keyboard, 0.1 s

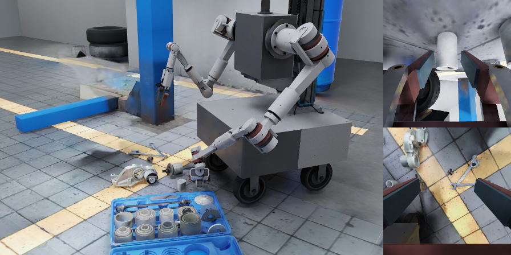R -174 620 2086, -26 96 -10, -32 1 95, 78. L 39 942 1781, 1 64 77, -100 1 0, 43. Camera 980, 0 34 94, 100 0 0

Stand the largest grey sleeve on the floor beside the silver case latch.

L> a1 r7 s3
